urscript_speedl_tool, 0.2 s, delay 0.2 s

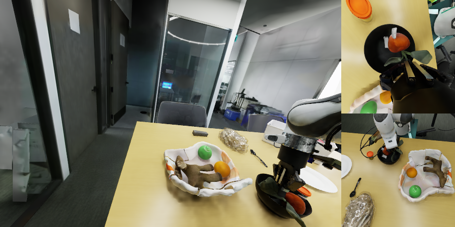R 468 349 312, -9 96 -27, -32 -29 -90, 6. Camera 441, 6 33 94, 99 -16 0

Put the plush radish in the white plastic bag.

speedl(in_tool([-0.001, 0.054, -0.175, 0.00, 0.00, 0.00]), a=5)
rq_move(255)
